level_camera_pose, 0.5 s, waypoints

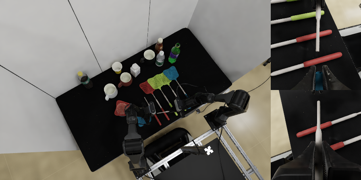R 221 1263 238, -75 62 -24, -18 16 97, 8. L 93 1258 212, 60 80 3, 21 -12 -97, 9. Camera 1362, -1 96 29, 100 1 0
R555816310425562476482516597008 L523815303560580503521488403009

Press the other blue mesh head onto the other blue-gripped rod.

R554814309424559475481517597000 L524814304561579504520489403000
